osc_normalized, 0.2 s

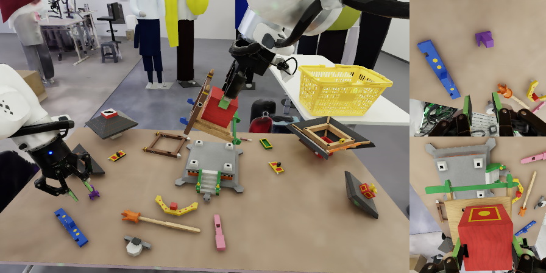R 454 -23 312, 4 36 -93, -100 8 -1, 69. L 304 353 97, -9 -33 -94, 71 -69 17, 36. Camera -101 18 577, 82 1 -57, 3 -100 2

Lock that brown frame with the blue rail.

[0.000, 0.000, 0.000, 0.000, 0.000, 0.000, 0.35, -0.066, 0.088, -0.062, 0.082, 0.050, 0.047, 0.17]
